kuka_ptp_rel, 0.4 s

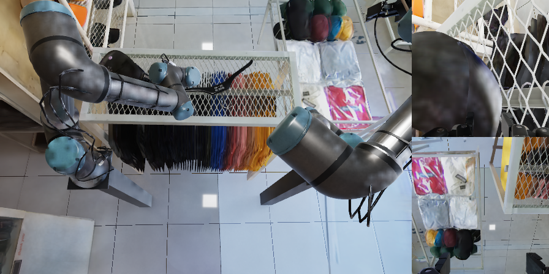R joints 44 -126 111 -95 -71 -41, 373 -551 692, 47 -1 -88, 2 100 0, 87. L joints 24 -65 117 -98 -58 -248, 387 283 292, 25 75 -61, -8 -61 -78, 36. Camera -259 17 1338, 35 -1 -94, -2 -100 0

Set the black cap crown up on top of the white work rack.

R: GRIP(87.5)
L: PTP_REL {A1 -3.02, A2 -2.33, A3 -6.20, A4 9.75, A5 -2.10, A6 -2.49}
L: GRIP(35.7)
